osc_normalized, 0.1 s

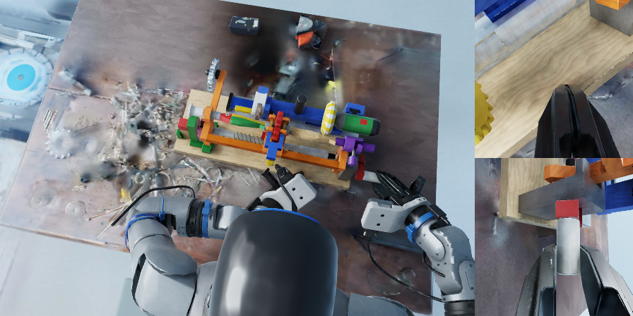R 259 -172 79, 68 53 -50, 60 -2 80, 17. L 255 -35 25, 81 -40 -42, -55 -78 -30, 0. Camera -1 41 859, 31 6 -95, 19 -98 0

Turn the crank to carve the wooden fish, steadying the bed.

[0.003, 0.000, 0.003, 0.003, -0.007, 0.004, -0.03, 0.030, -0.012, 0.058, -0.034, -0.045, 0.017, 1.00]
